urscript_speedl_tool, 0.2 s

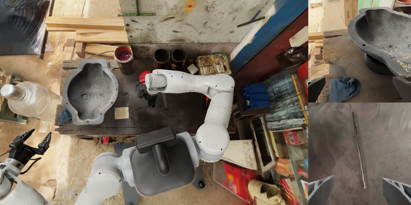R -32 1042 278, -19 96 -22, -24 17 96, 52. L -536 818 66, 18 56 81, 98 -1 -21, 80. Camera 1095, 0 97 26, 100 0 0

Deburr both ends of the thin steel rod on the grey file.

speedl(in_tool([0.030, -0.009, 0.028, -0.10, -0.20, -0.14]), a=5) # right
rq_move(122) # right
speedl(in_tool([0.000, 0.000, 0.000, 0.00, 0.00, 0.00]), a=5) # left
rq_move(0) # left
